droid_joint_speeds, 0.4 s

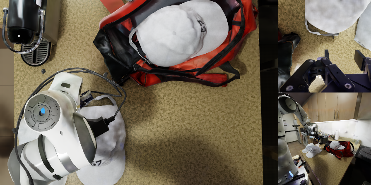R joints 4 8 18 -130 -4 139 -4, 503 197 179, 3 1 -100, -47 88 0, 52. Camera 510 9 1155, 3 0 -100, -2 -100 0

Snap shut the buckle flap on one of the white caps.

[0.00, -0.01, 0.00, -0.01, 0.00, 0.01, 0.00, 0.42]
